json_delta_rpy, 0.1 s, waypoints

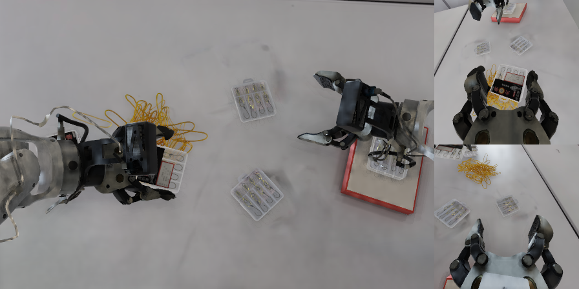R 440 -80 71, 32 85 -42, 95 -27 17, 101. L 340 155 85, 12 -90 -41, -98 -6 -16, 82. Camera 152 200 883, 26 -15 -95, -4 -99 14

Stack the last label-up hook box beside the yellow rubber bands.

{"right": {"position": {"x": 12.3, "y": 27.4, "z": -3.7}, "rotation": {"roll": 0.6, "pitch": 0.0, "yaw": 1.6}, "grip": 0.85}, "left": {"position": {"x": 7.0, "y": 43.3, "z": 0.4}, "rotation": {"roll": 0.6, "pitch": 0.5, "yaw": 3.6}, "grip": 0.50}}
